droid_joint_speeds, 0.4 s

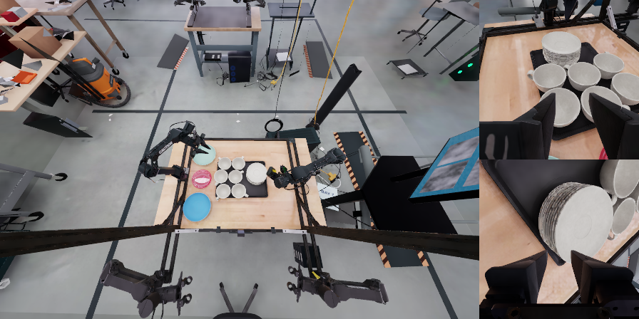R joints 24 68 46 -51 26 137, -27 -212 143, 31 45 -84, 37 75 54, 30. L joints 64 70 56 -60 60 71, 130 224 241, -27 -84 -47, -95 30 2, 32. Camera -301 4 1055, 41 0 -91, 0 -100 0

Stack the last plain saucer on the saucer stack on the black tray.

[0.61, -0.11, 0.53, -0.94, 0.14, 0.66, 0.62, 0.00, 0.00, 0.00, 0.00, 0.00, 0.00, 0.60]
